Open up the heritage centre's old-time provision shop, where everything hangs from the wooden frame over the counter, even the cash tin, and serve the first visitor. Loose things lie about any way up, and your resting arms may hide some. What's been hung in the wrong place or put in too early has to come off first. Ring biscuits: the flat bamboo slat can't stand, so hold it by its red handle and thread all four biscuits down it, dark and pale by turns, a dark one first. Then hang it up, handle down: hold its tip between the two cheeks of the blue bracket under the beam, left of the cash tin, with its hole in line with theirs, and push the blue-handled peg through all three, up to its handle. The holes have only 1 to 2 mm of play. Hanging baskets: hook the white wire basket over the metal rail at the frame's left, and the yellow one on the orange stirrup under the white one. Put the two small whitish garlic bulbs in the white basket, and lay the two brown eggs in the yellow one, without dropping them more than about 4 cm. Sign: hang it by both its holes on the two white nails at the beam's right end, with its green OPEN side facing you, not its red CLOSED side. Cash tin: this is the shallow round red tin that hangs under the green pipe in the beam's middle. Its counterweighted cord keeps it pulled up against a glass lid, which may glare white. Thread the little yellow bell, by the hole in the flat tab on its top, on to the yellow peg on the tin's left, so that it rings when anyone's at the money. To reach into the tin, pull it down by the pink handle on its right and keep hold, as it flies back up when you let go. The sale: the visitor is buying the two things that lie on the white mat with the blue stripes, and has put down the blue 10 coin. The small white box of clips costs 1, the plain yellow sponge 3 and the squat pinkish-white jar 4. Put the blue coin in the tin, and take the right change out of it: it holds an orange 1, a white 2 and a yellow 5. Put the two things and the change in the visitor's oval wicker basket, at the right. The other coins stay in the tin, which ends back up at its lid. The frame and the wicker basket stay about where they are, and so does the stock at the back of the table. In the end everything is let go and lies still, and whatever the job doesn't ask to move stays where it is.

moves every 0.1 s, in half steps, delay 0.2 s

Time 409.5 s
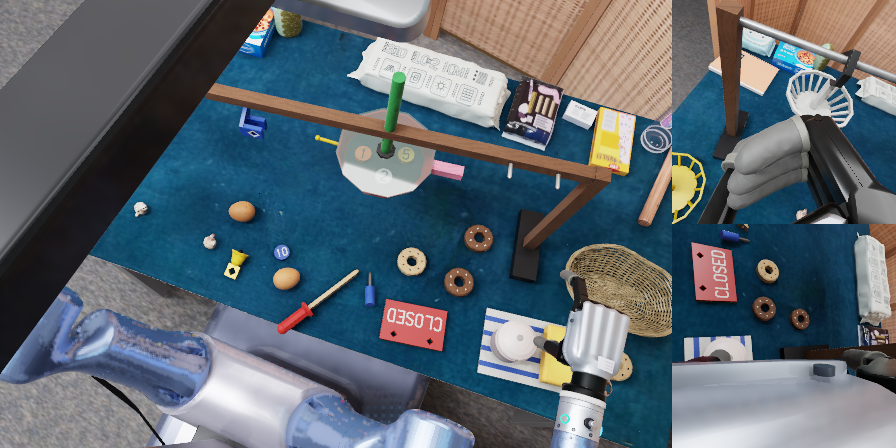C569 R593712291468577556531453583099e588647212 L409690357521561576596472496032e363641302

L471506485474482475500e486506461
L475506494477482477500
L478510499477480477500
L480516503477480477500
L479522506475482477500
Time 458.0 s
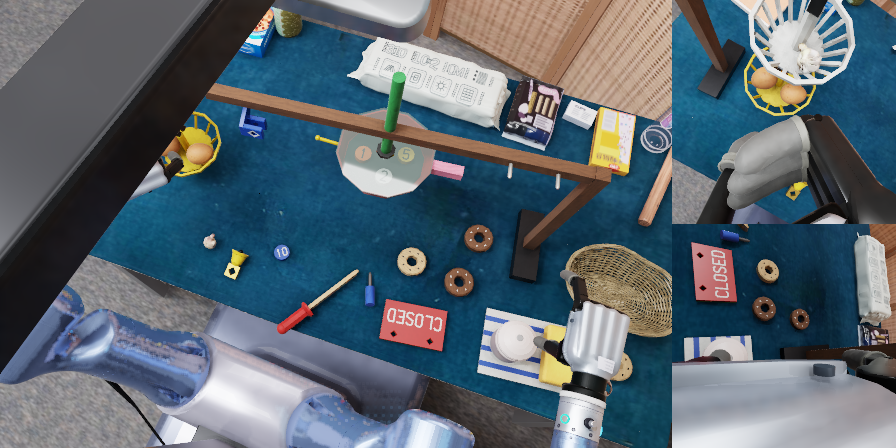C569 R593712291468577556531453583099e588647212 L430702353506586550597482518044e371627309

L503568467474494503500
L504570471473496501500
L506570470475498501500
L506570476477498500500
L509572478473496497500
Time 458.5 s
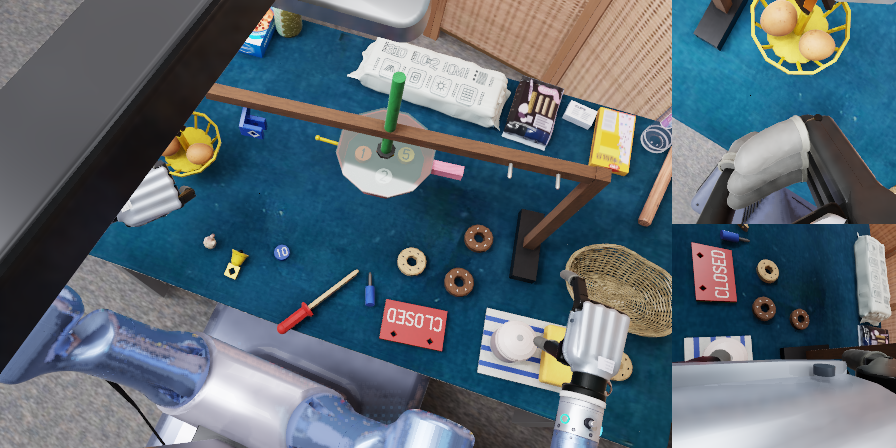C569 R593712291468577556531453583099e588647212 L431718344503596529596489526045e370633311

L508566482476498498500
L512566487476498498500
L516568492476498498500
L517562494478498497500
L509536497489500500500
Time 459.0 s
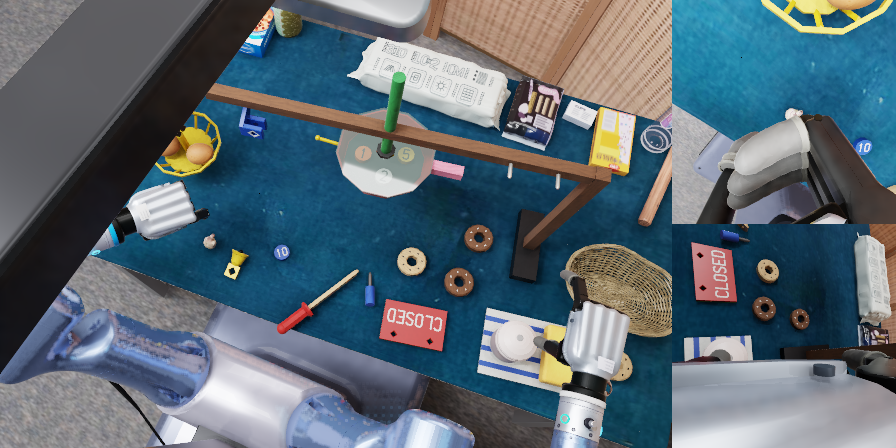C569 R593712291468577556531453583099e588647212 L434737339505600504595494532045e371645316

L509530501492500501500
L511534502487498500500
L509532501490498502500
L507526502492498501500
L506522500492500501500
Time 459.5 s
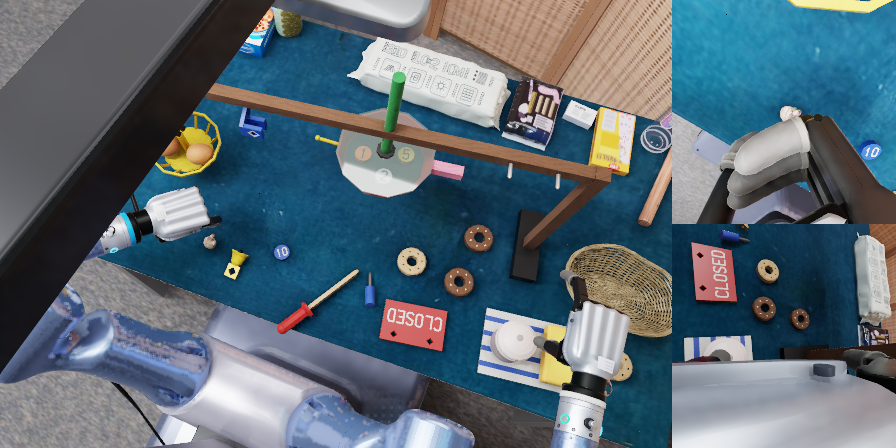C569 R593712291468577556531453583099e588647212 L438748339506599492594497534045e373651320

L505518502494500502500
L504514501
L506514498496500499500
L504514499494500500500
L503514501
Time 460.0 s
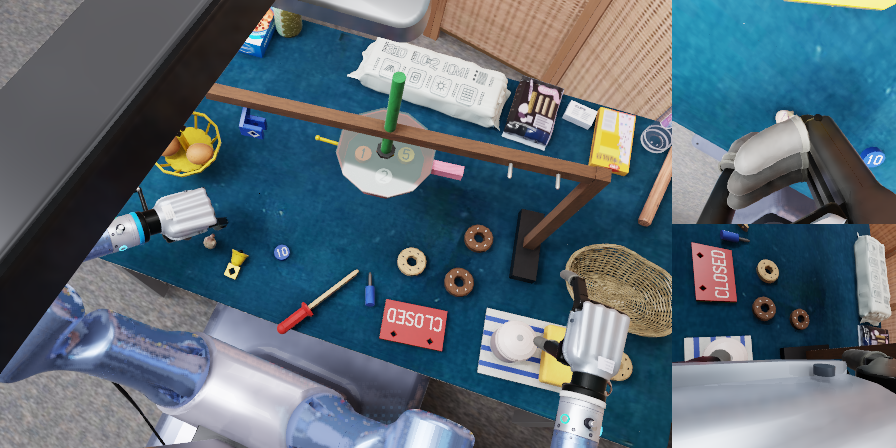C569 R593712291468577556531453583099e588647212 L439752340506599487594499535045e375654322

L503510501496500501500
L500506500
L498502501
hold
hold
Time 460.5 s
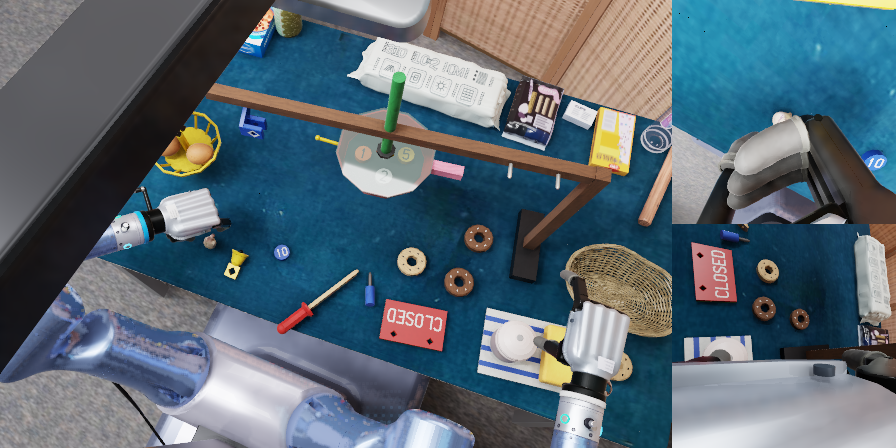C569 R593712291468577556531453583099e588647212 L440754340506598484594500535045e376656323

hold
L501516496
L500530494
L500532494
L497518499
L499514498
L501516497
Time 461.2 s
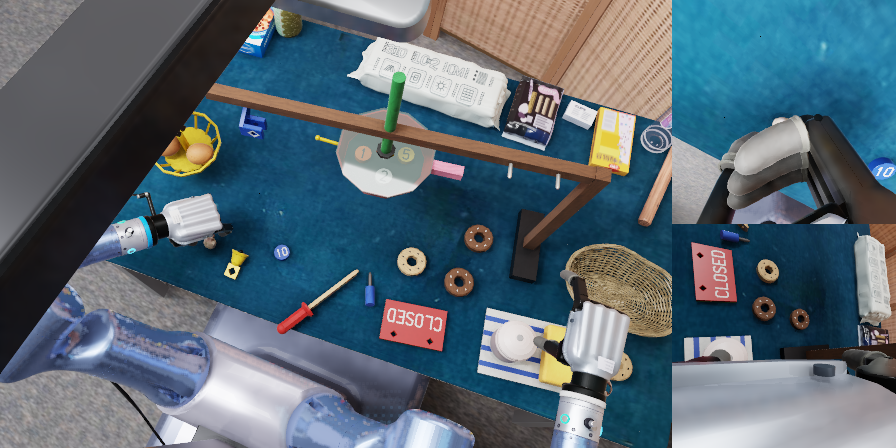C569 R593712291468577556531453583099e588647212 L440759339506598483594501535045e377660323

L501516497
L499514498
L499512498
L499512498
L499512498
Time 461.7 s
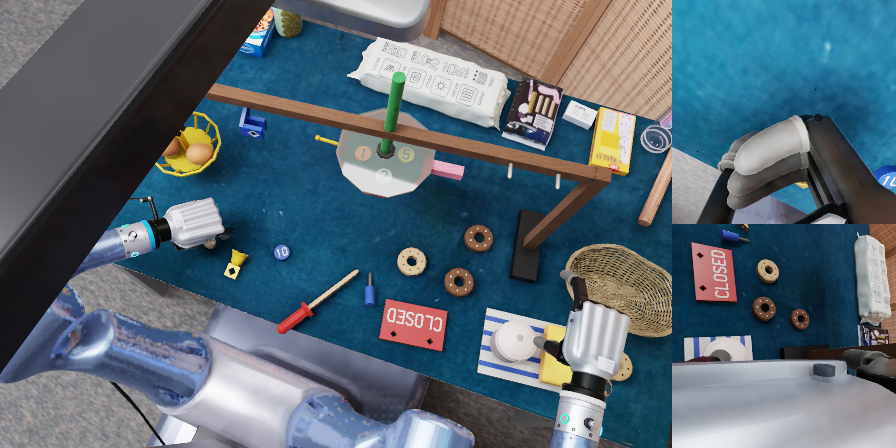C569 R593712291468577556531453583099e588647212 L441763338505598484594501535045e377664322

L499508498502500499460
L499502498500500500460
L501500497499498498478
L501500497499498498482
L499500498500500500482
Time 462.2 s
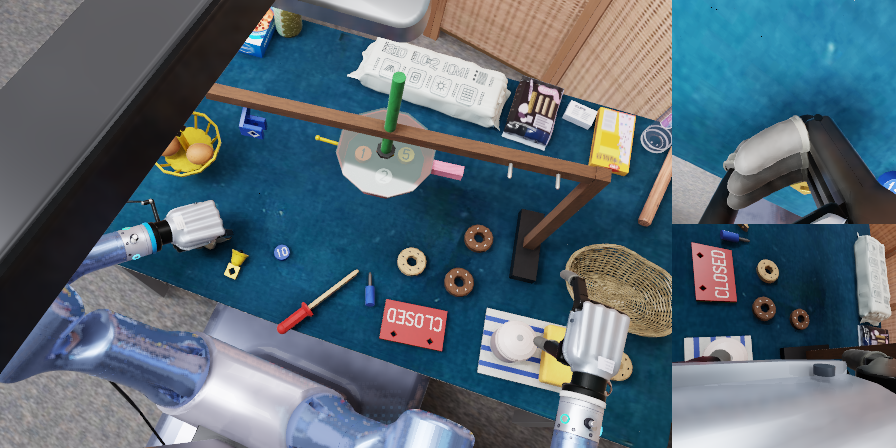C569 R593712291468577556531453583099e588647212 L441765338506599484594500535024e377665322

L500500500500500500482
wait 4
L498454505
L495408508502500499490
L487396505514510497490
L479406495525520497490
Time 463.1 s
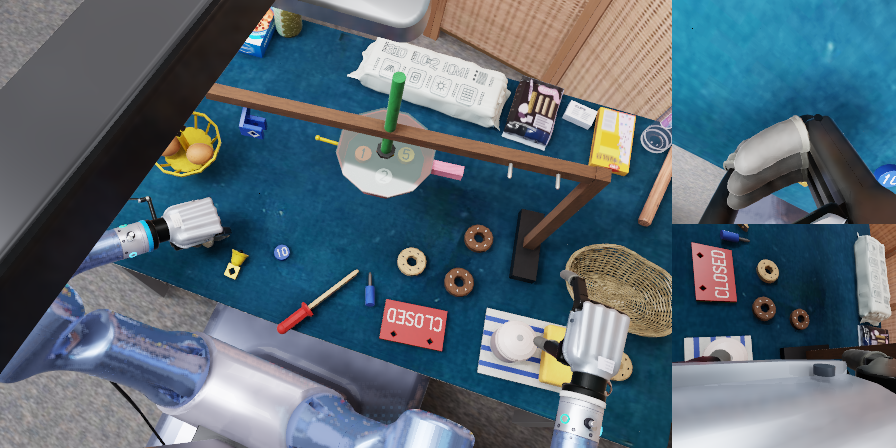C569 R593712291468577556531453583099e588647212 L440759339506599484593500536024e376661322

L466412500527522499490
L462412506527520499490
L462410514529520498490
L462410518529522498490
L465410528532522499490
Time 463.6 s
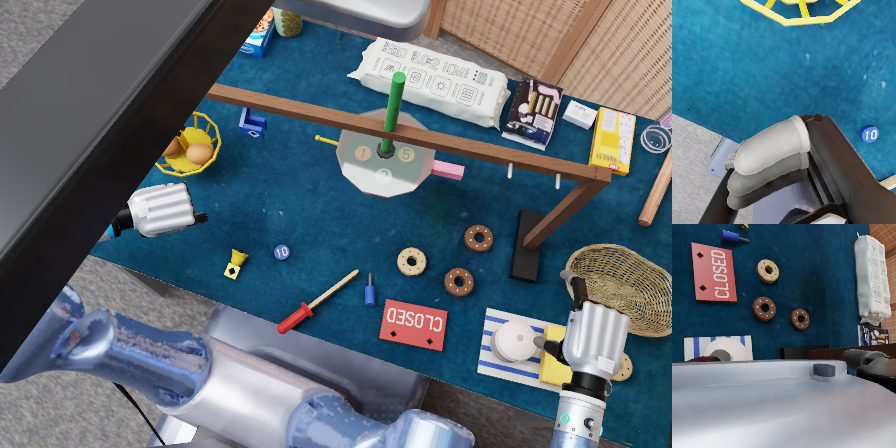C569 R593712291468577556531453583099e588647212 L433734340507600505598492517024e374641319

L467408533532522499490
L474410539530522500490
L476412545532524499490
L480420550532524499490
L482424556532524499490
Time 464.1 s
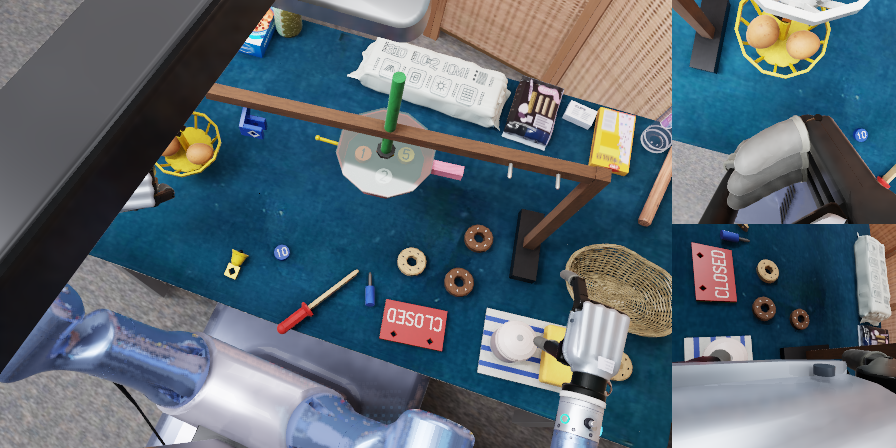C569 R593712291468577556531453583099e588647212 L426713346511596527599490497024e374628315

L486432561532524499490
L487438564532526501490
L492452565530524500490
L495462562528520500490
L496474546522514501490
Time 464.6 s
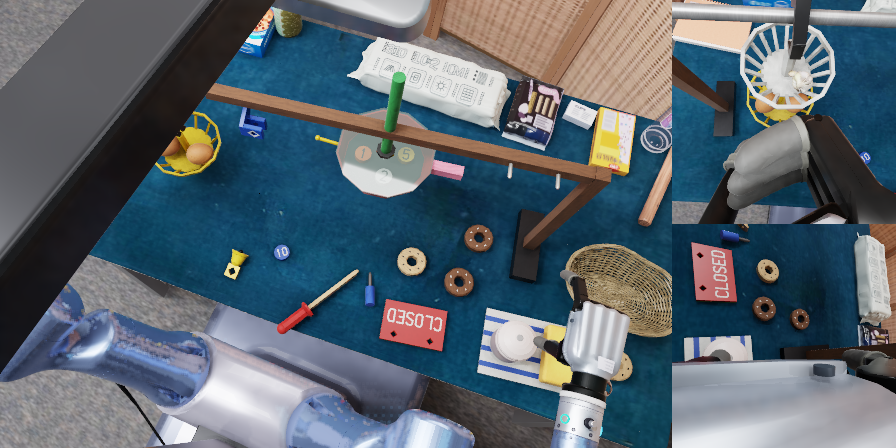C569 R593712291468577556531453583099e588647212 L422694361521584549596493471024e376628317

L503498533511508500490
L513518523
L515522518e495526504
L509514512e493518498
L504510511
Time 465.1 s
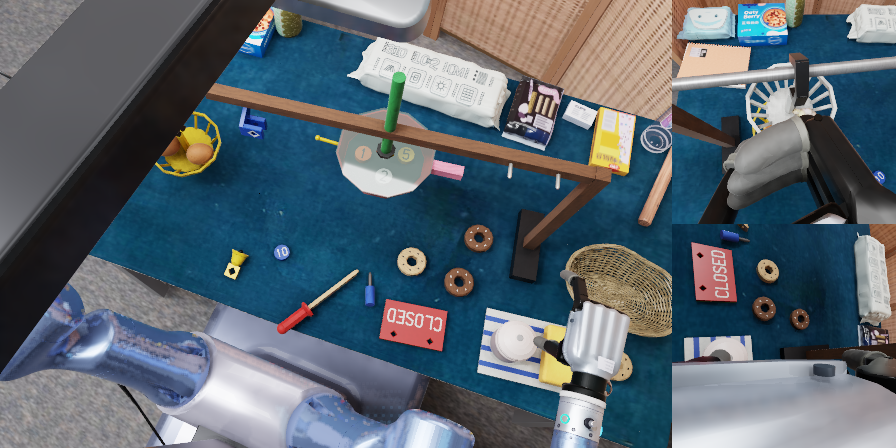C569 R593712291468577556531453583099e588647212 L423693371526579556593497462024e377636322

L505512509
L505512509
L507510508
L507510508
L507510508
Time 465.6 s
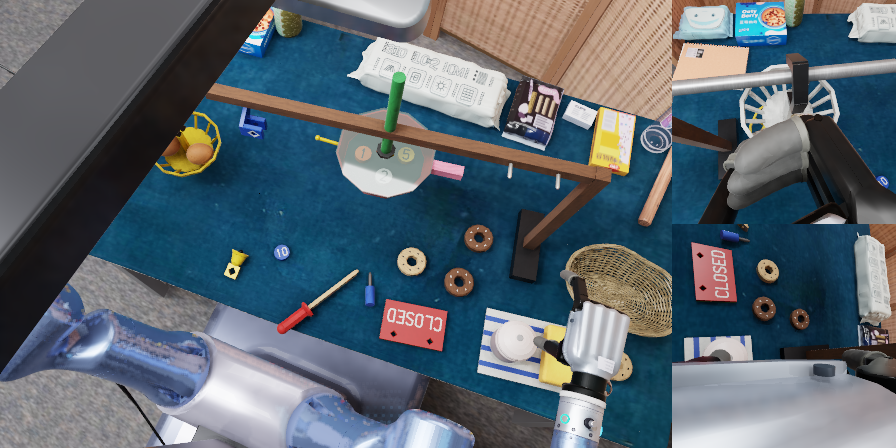C569 R593712291468577556531453583099e588647212 L424696373525579556593497462024e377640322

L505508509
L504504505502500499521
L501500504502500499521
L501500502500500500515
L502500499500500500505
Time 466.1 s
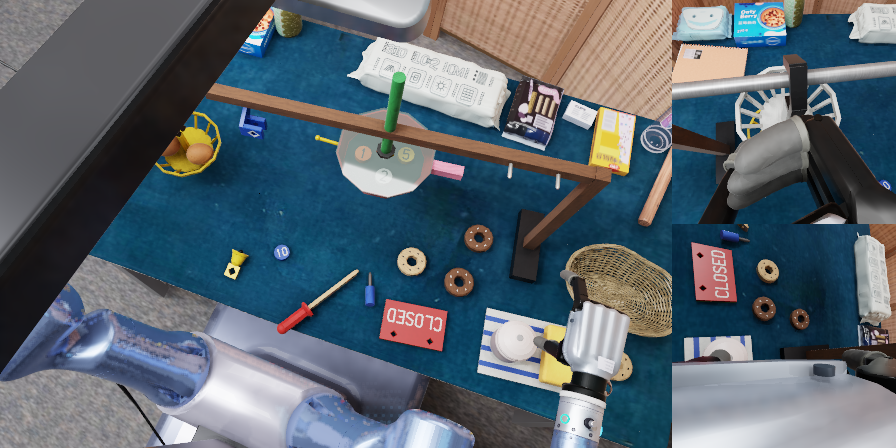C569 R593712291468577556531453583099e588647212 L425698374526578557593497462027e377642323

hold
hold
hold
hold
hold
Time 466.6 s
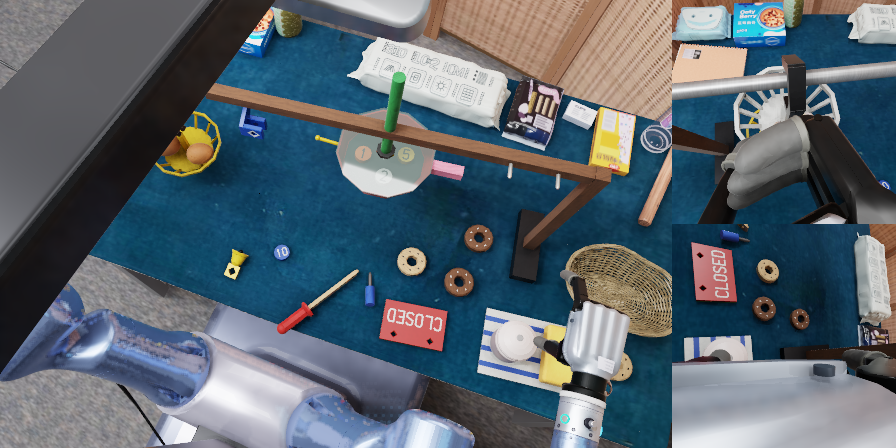C569 R593712291468577556531453583099e588647212 L426698374526578557593497462032e377642323

hold
hold
L490472467498500501500
L481446437495498504500
L493480428487496505508
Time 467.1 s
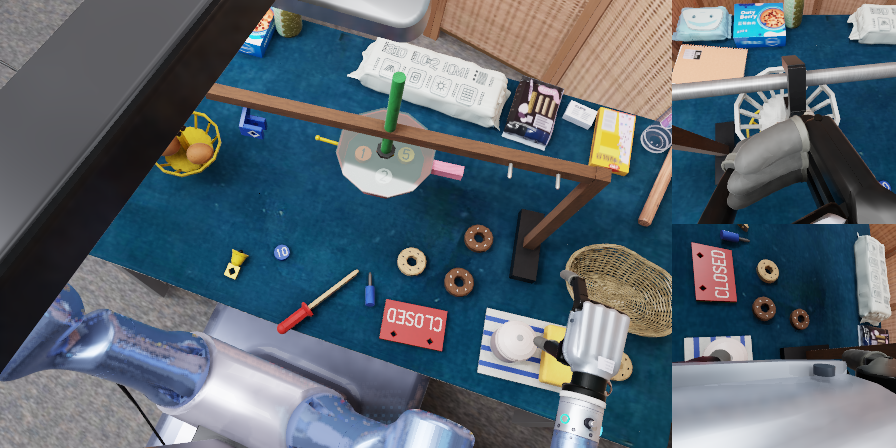C569 R593712291468577556531453583099e588647212 L425697373525578557593498462032e377640323

L510530435479494508508
L513550438478494510505
L510530458486496507500
L514534463485496505500
L519544459484496508500
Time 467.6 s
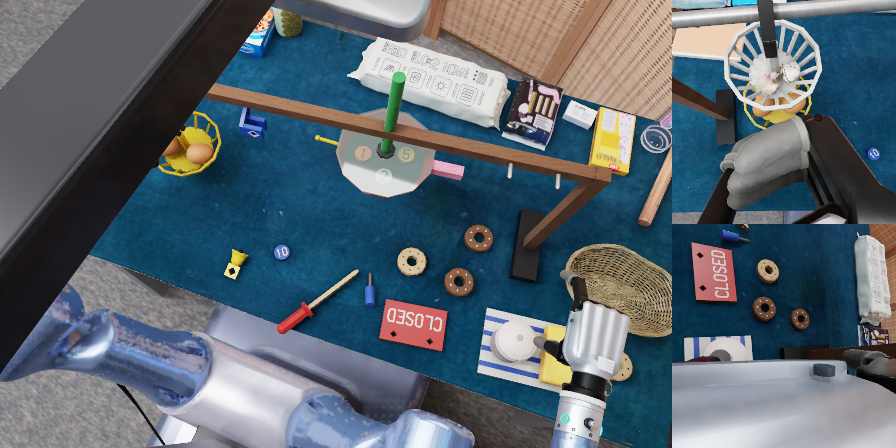C569 R593712291468577556531453583099e588647212 L425697359518585550594500465036e377626316

L520554450480496509500
L516536467485496505500
L516538469485498505500
L519550465483496506500
L524560459479496508500
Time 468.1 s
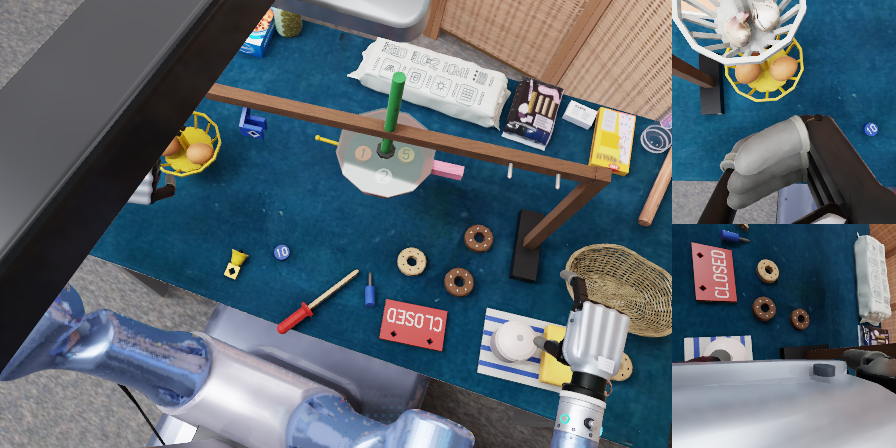C569 R593712291468577556531453583099e588647212 L429707349511592537595502468036e378624316

L517542470485498505500
L520540473484498504500
L523552470481498505500
L527560464479498506500
L519540476487498505500
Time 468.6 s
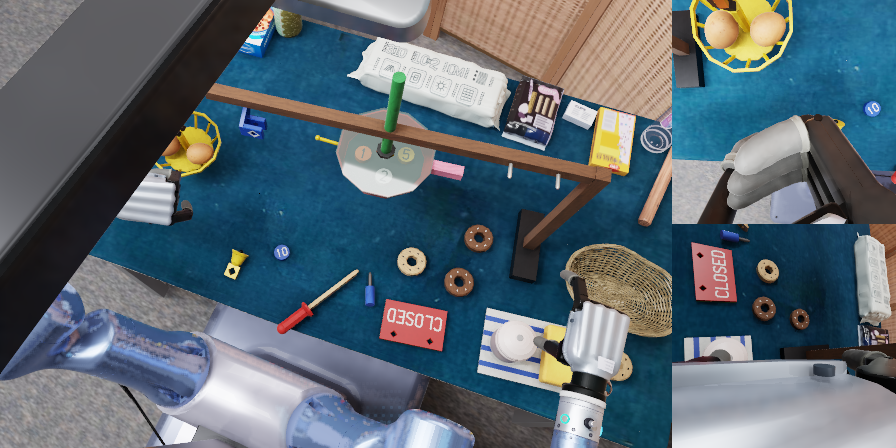C569 R593712291468577556531453583099e588647212 L434720341505597524595502470036e379627319

L520540473485498505500
L525552470481496505500
L529560464479496506500
L521540475485498505500
L524540478486498507500
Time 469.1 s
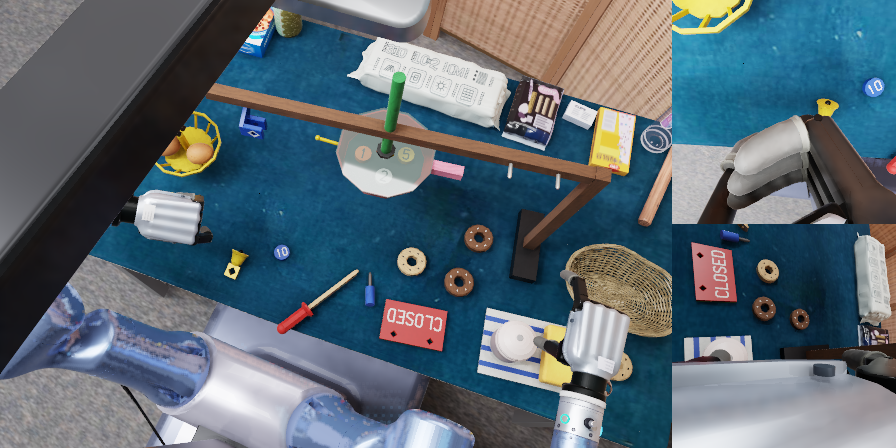C569 R593712291468577556531453583099e588647212 L440733334499600508596503472036e381634324

L532550478482496509500
L537554472478496510500
L527538480485498505500
L524532485489498504500
L524532489489498506500
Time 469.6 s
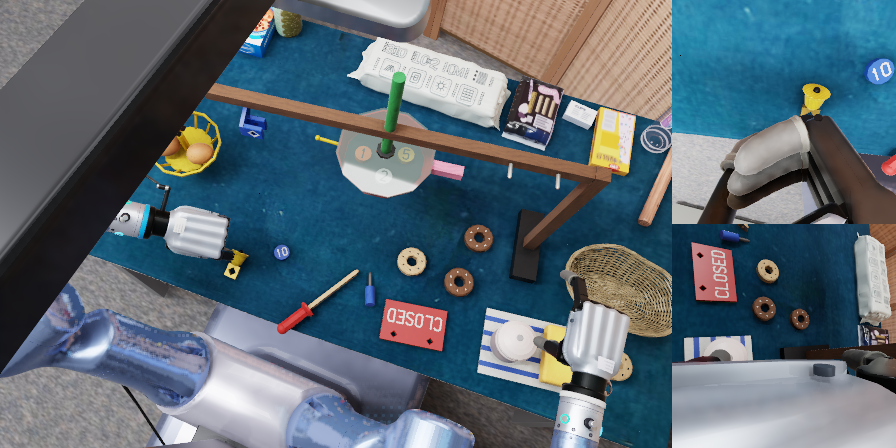C569 R593712291468577556531453583099e588647212 L446744328492600494597506474037e384641329

L523528492489498506500
L519524493491498505500
L516520496495498504500
L513516495495500504500
L509512497
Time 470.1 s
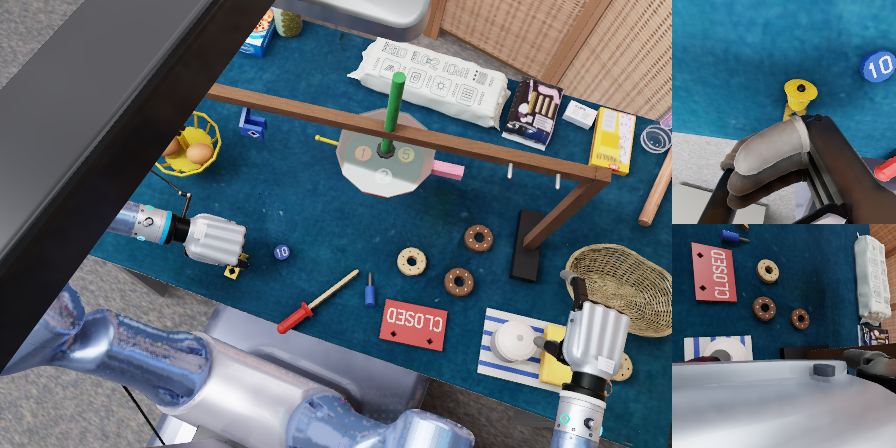C569 R593712291468577556531453583099e588647212 L452751325488598484597508475037e389646332

L510510498496498501500e501510502
L509512497
L508512497496500501500
L505510496
L504506501
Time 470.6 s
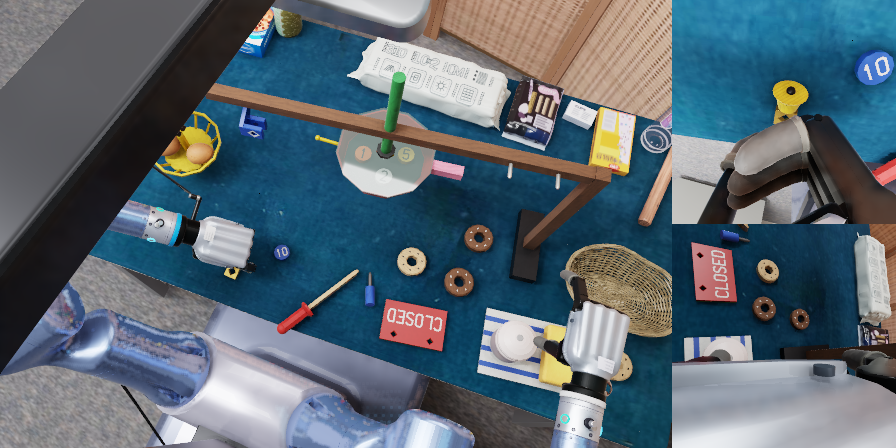C569 R593712291468577556531453583099e588647212 L454754324486597480597509476037e390649333

L502504499
hold
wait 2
L503516508
L503528514
L501528515501498502500
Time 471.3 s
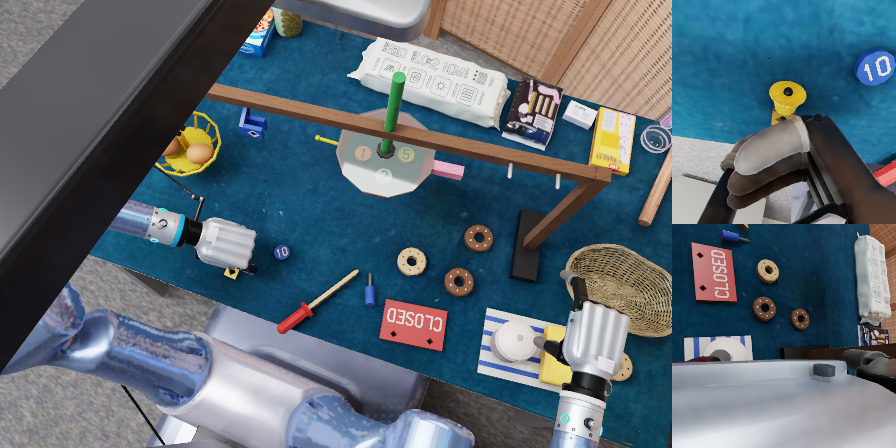C569 R593712291468577556531453583099e588647212 L455756324485597479596509475037e391650334

L499516509
L498514507
L500514506
L500514506
L500512506
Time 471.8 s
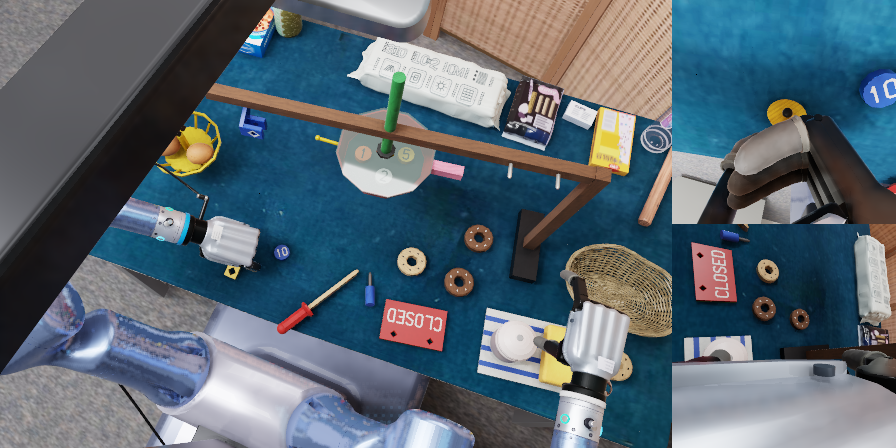C569 R593712291468577556531453583099e588647212 L455760326485597480597510476037e393654335

L499512504
L499512504
L499512504
L499508503498500501460
L497502499497500499460
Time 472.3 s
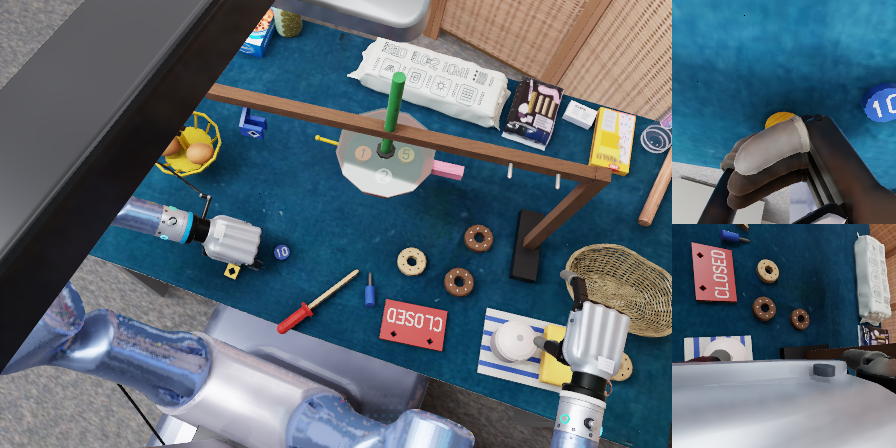C569 R593712291468577556531453583099e588647212 L456764328485597480597510476037e394657335

L499500498499502498480
L501500497500500500480
L499500498500500500480
hold
hold
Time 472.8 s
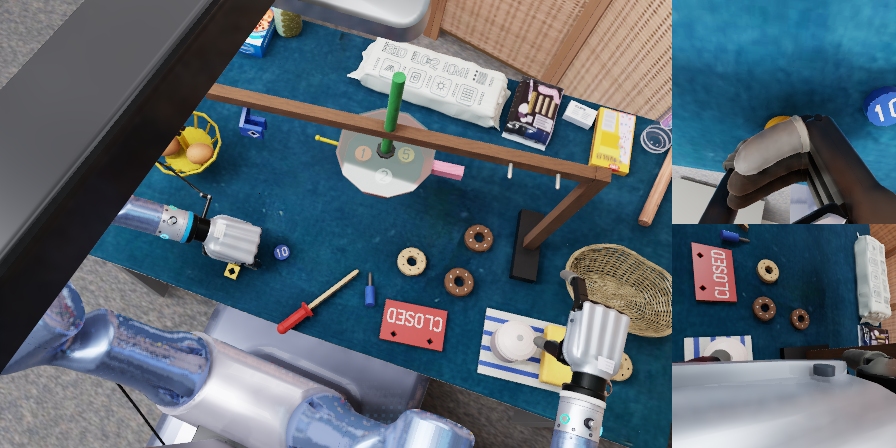C569 R593712291468577556531453583099e588647212 L456764328485597479597510476025e395658335

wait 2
L505456507497496499490
L512412515492494496490
L523418522483488489490
L528448518476484486490
L520468525474480486490
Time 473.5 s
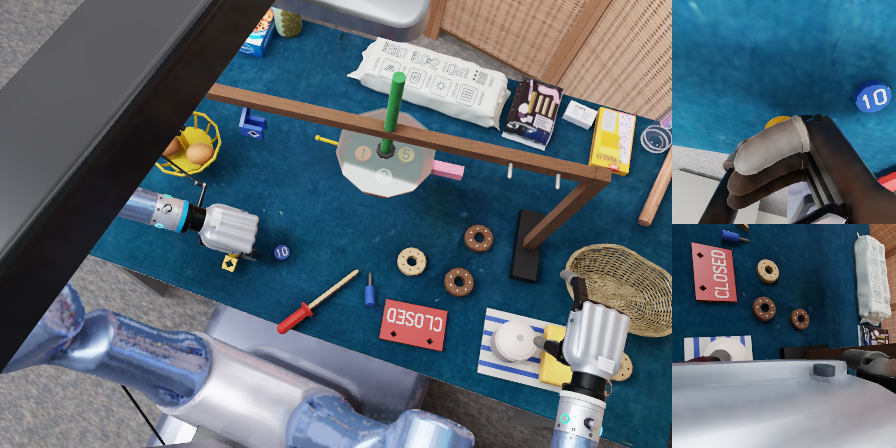C569 R593712291468577556531453583099e588647212 L456756330486596476597509478025e394651335

L520470527474480486490
L520472527476480486490
L520474525476480486490
L520474525474478486490
L520472527474478486490
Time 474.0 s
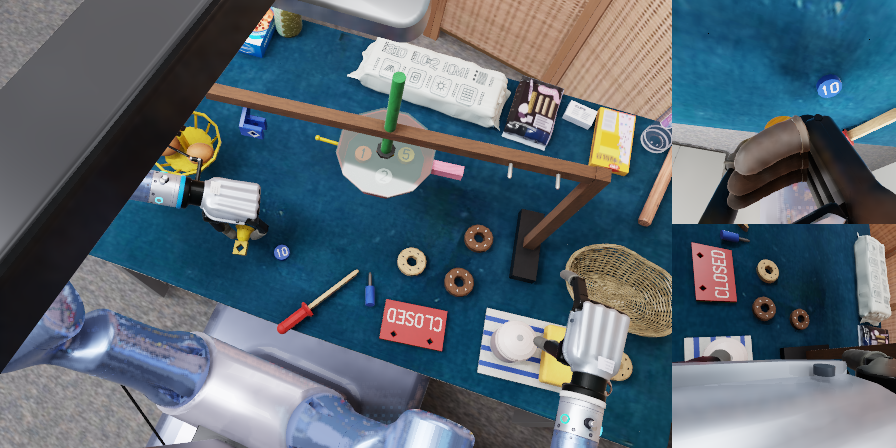C569 R593712291468577556531453583099e588647212 L462746335504587452600493496025e395651336

L522472524473480484490
L522472524475480484490
L520472525476478486490
L520472525474478486490
L521472522473480484490
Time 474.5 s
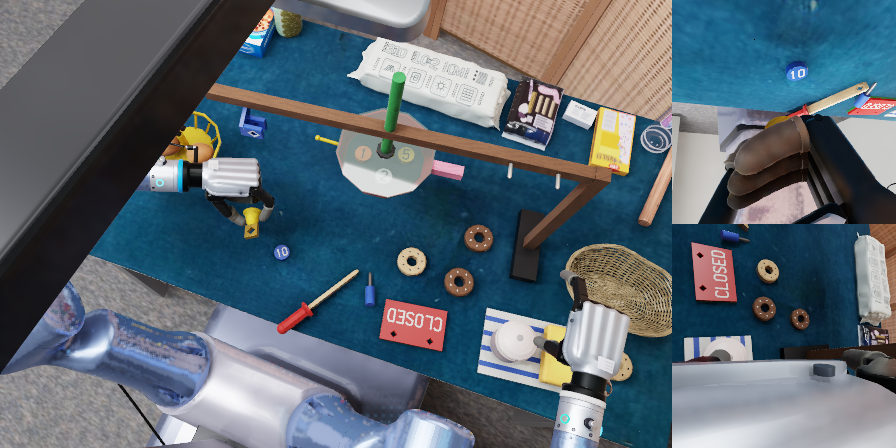C569 R593712291468577556531453583099e588647212 L467738342528568433596482521025e394656335

L521472522473480484490
L522472524474478486490
L521472522474478486490
L520472520471478485490
L522472520471480485490
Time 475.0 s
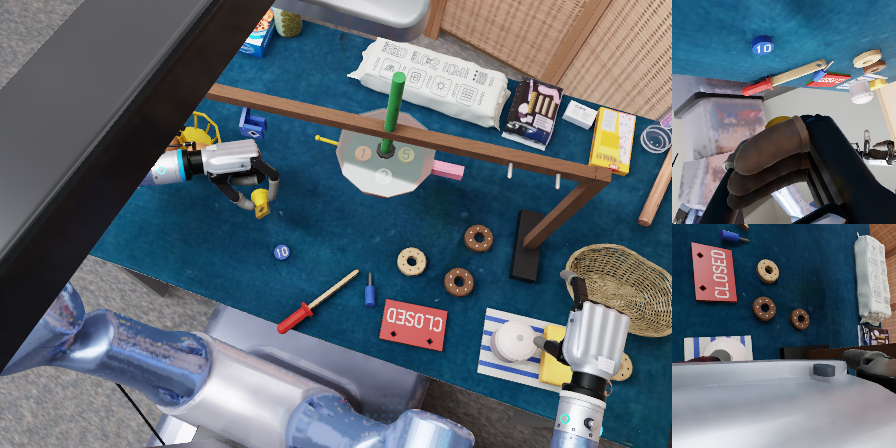C569 R593712291468577556531453583099e588647212 L472730348549545426587478544025e393659334

L522472520471480485490
L522472520471478485490
L521474518472478487490
L521472518469480486490
L520470520469480486490
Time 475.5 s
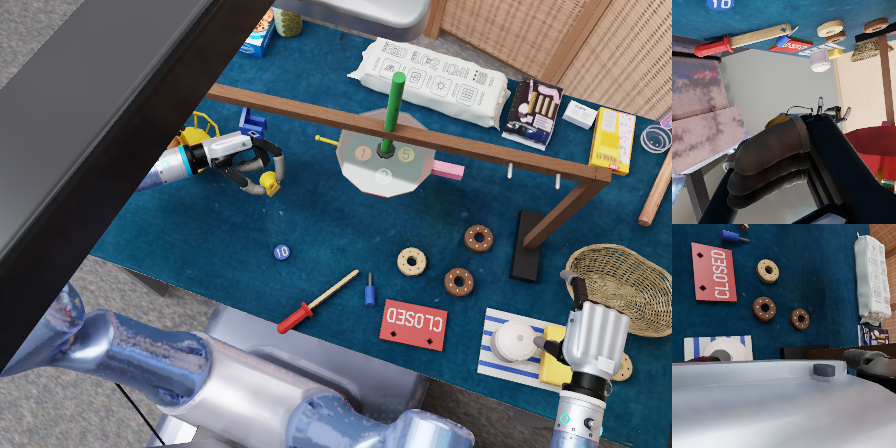C569 R593712291468577556531453583099e588647212 L477723354568518429573482566025e392661333

L521472522472478487490
L521470518471478485490
L521470518471480485490
L519470518471480485490
L521470518471480485490
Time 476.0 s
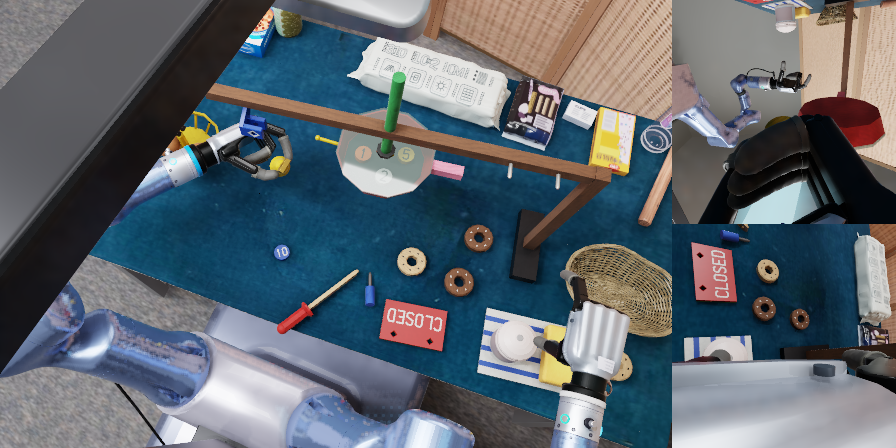C569 R593712291468577556531453583099e588647212 L482716359581491443557493582025e391661333

L521470518471480485490
L521468518471480485490
L522476509479486489490
L523484500487494494490
L521490499492496496490
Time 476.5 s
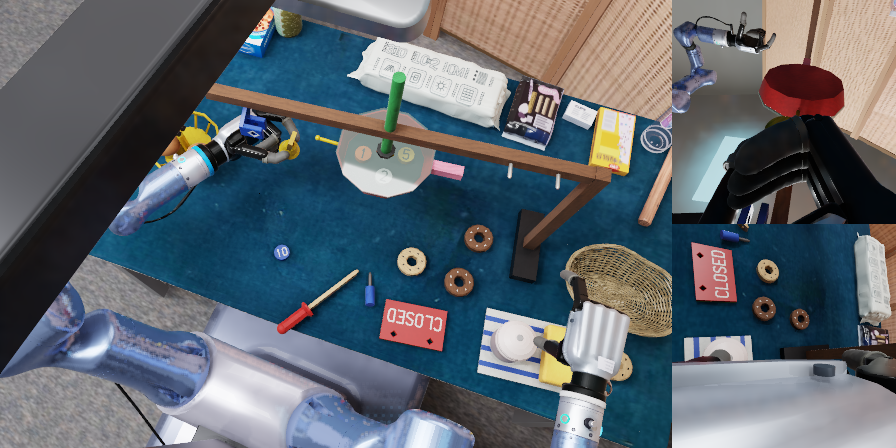C569 R593712291468577556531453583099e588647212 L487710365588469464540509591025e391660333

L518492498494496496490
L518492498494496494490
L517492500494498496490
L517490500494498496490
L512494498
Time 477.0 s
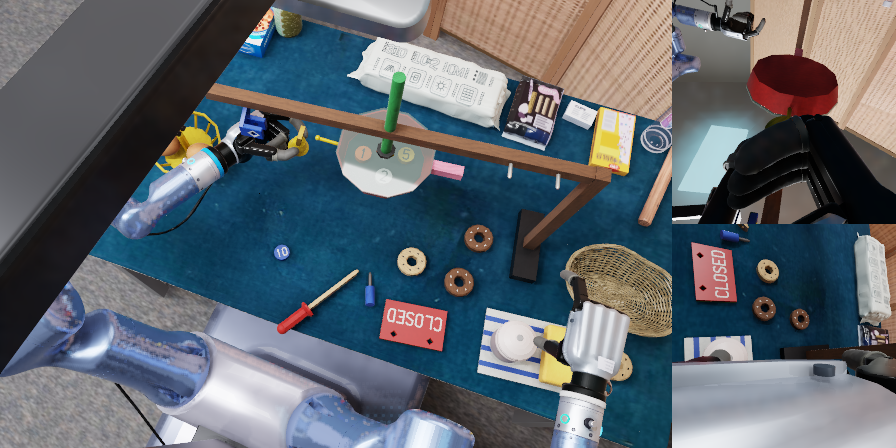C569 R593712291468577556531453583099e588647212 L490708366588463471536514592025e392661333

L507496495
L504498499
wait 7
L506500498
L511500496502498499490
L511500494
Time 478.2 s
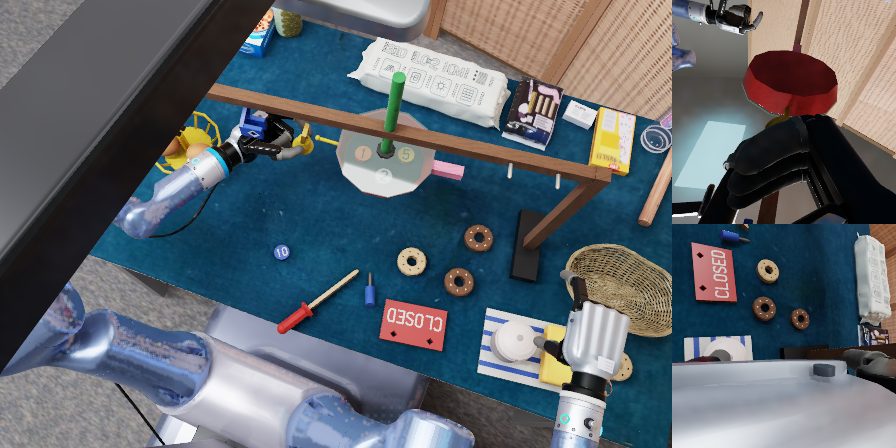C569 R593712291468577556531453583099e588647212 L492707366588462472536515592025e393662334

L509498497503498497490
L510498498506498498490
L508500499
L508500499
L511500500502498499490
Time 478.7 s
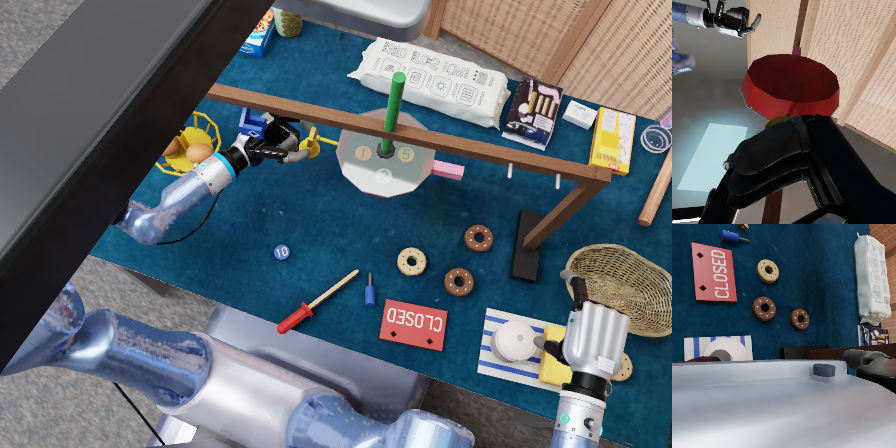C569 R593712291468577556531453583099e588647212 L495707364588461472535513593025e395665334

L510498498
L510500498
L510502498
L510500498
L510500498
